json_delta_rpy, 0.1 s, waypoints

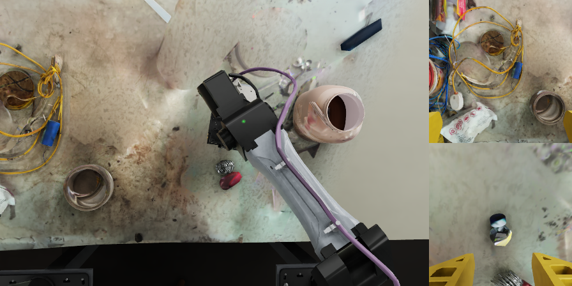R 335 -92 53, -1 0 -100, -16 -99 0, 41. L 282 347 308, 48 -2 -88, -3 -100 1, 93. Camera 299 6 860, 2 -8 -100, 0 -100 8

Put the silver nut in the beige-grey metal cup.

{"right": {"position": {"x": 0.7, "y": 1.1, "z": -34.4}, "rotation": {"roll": 0.0, "pitch": 0.1, "yaw": -0.8}, "grip": 0.45}, "left": {"position": {"x": 0.0, "y": -0.1, "z": 0.1}}}
